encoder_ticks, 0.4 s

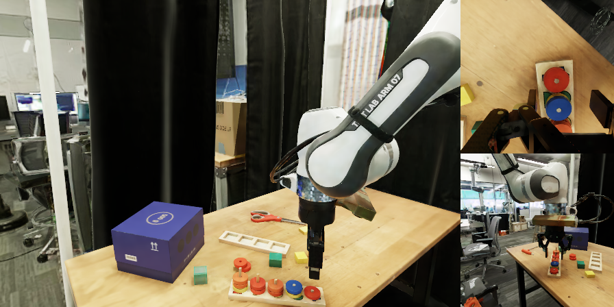R joints 1 -6 -5 -152 0 145 -35, 417 -26 85, -2 0 -100, -51 86 1, 57. Camera 139 482 483, 71 -67 -24, -69 -72 -3
2060,1974,1993,322,2043,3693,1652,57

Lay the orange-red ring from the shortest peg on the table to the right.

2065,1994,1985,314,2054,3734,1577,58
